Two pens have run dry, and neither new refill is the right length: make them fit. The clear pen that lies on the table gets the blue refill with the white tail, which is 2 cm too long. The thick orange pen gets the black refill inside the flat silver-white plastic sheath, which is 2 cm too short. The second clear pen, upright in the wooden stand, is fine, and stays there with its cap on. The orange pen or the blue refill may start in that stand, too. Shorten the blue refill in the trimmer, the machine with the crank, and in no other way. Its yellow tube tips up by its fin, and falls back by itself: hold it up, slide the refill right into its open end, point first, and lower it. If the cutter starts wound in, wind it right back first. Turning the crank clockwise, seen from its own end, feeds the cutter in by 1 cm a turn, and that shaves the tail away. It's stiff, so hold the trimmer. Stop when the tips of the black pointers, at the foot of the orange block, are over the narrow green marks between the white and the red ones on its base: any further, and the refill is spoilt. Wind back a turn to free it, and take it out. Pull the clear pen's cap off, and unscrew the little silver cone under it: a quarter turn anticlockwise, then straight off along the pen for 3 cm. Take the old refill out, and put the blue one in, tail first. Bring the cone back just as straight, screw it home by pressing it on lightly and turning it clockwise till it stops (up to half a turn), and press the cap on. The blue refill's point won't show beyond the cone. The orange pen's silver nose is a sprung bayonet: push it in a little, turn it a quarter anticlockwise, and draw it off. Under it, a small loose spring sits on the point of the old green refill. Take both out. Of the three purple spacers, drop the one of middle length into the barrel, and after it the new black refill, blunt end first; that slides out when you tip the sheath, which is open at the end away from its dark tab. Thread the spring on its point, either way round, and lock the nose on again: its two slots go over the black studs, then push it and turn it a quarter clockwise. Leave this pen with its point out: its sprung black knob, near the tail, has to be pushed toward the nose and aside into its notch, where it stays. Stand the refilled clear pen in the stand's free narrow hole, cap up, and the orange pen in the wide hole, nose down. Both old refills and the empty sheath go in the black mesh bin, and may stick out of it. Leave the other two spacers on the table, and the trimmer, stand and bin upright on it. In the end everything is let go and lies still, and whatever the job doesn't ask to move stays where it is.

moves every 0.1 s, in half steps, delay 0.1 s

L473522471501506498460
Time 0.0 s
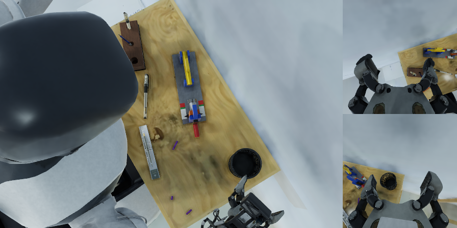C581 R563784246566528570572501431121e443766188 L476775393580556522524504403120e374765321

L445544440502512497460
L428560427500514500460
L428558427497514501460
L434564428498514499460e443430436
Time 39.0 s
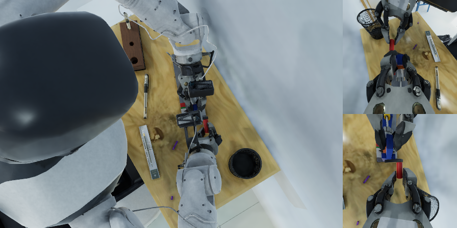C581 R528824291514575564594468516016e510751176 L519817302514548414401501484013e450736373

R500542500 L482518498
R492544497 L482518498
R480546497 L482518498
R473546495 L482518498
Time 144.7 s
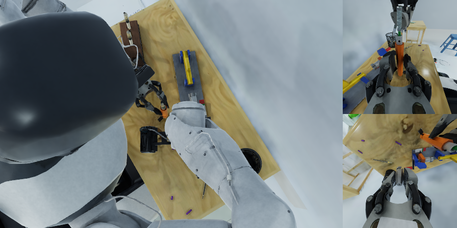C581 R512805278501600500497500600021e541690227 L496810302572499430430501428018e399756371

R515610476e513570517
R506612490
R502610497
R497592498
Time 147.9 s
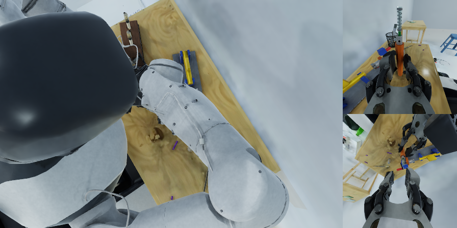C581 R494785302500600500515500599031e532678246 L496811302572500430430501428018e399756371

R498548503e512544519
R497534498e512536507
R497518501
R500506500
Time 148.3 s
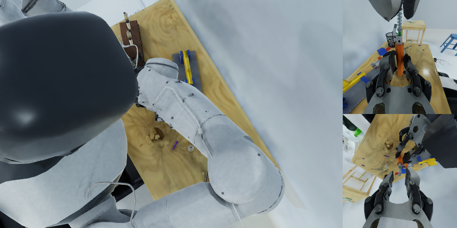C581 R494792302500600499515501599031e532683250 L496811302572500430430501428018e399756371

hold
hold
R502500501500502500495
R502500501500502500495
R500502500500500500492
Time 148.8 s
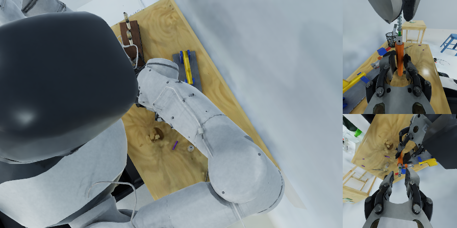C581 R494792302500600499515501599027e532684250 L496811302572500430430501428018e399756371

R500502500500500500492
R501500498500500500492
R500500500500500500492
R500500500500500500492
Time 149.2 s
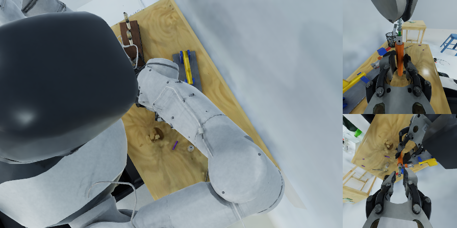C581 R494793302500600499515501599017e532684250 L496811302572500430430501428018e399756371

R500500500500500500493
R500500500500500500495
R500500500500500500495
R500500500500500500495
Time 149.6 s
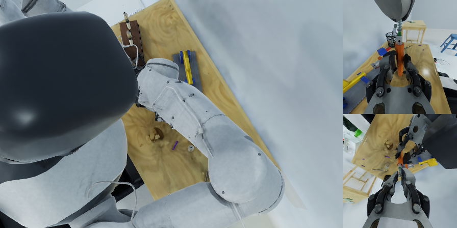C581 R494793302500600499515501599007e532683250 L496811302572500430430501428018e399756371

R500500500500500500495
R500500500500500500495
R500500500500500500495
R500478500500500500506
R500454500
R502442501
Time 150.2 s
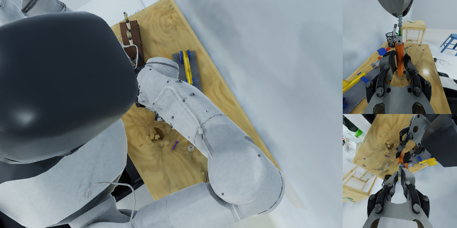C581 R494788302500600499515501599007e532681249 L496811302572500430430501428018e399756371

R502440501
R494466468503508499500
R486492435503518499500
R495540417497514501500
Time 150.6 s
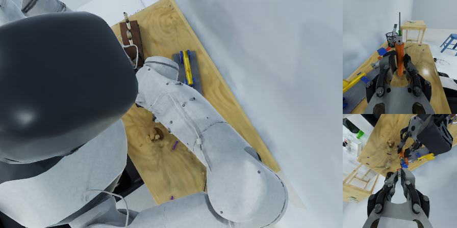C581 R492781296500600500522500597007e533677243 L496811302572500430430501428018e399756371

R512574420497508501500e539554463
R517592419496506502500e545574462
R515596422498506503500
R517596423498506503500
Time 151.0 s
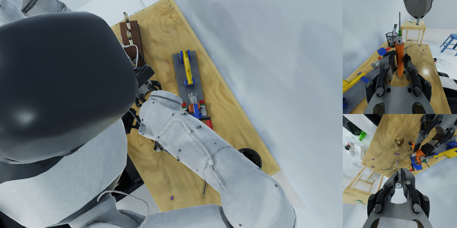C581 R497798282501600501527498596007e538686235 L496811302572500430430501428018e399756371

R518596422496506502500
R519598424496506502500
R519598424496504502500e519572458
R520596426496506502500e514572455
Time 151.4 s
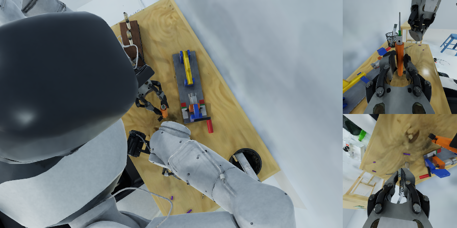C581 R502817268501600501529499596007e542698229 L496811302572500430430501428018e399756371

R517596428498508503500
R512586451
R504578472
R499554490
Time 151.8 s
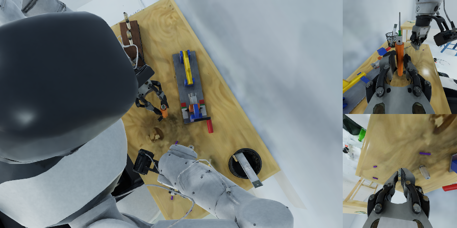C581 R505835259500600500532499595007e544710225 L496811302572500430430501428018e399756371

R497534493
R498516499
R498506499
hold
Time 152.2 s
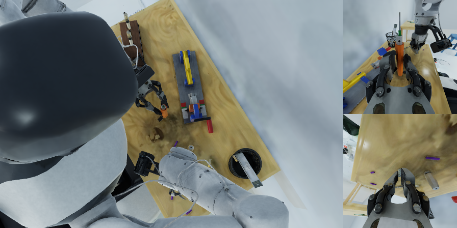C581 R505839258500600500532500595007e544714226 L496811302572500430430501428018e399756371

hold
R500502500500500500518
R500502500500500500518
R500500500500500500512
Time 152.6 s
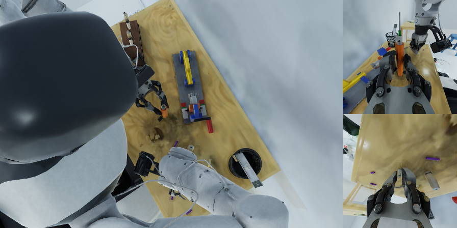C581 R505839258500600500532500595022e544714226 L496811302572500430430501428018e399756371

hold
hold
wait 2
R500452500
R500402500
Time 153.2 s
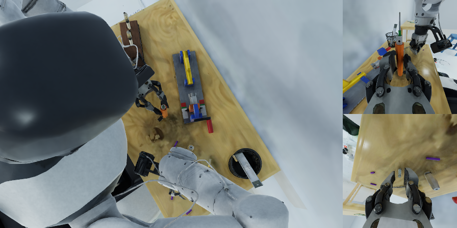C581 R505836257500600499532501595024e544711225 L496811302572500430430501428018e399756371

R506386525
R512392550501504498500
R517398567504506498500e492444486
R516400573504504498500e492450490
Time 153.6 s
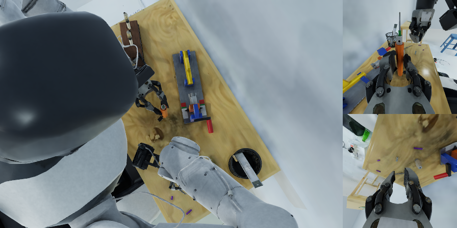C581 R506814264500600498535502594024e543697222 L496811302572500430430501428018e399756371

R514402577503506499500
R513404578504504498500
R509408583503506495500
R499412584502508497500
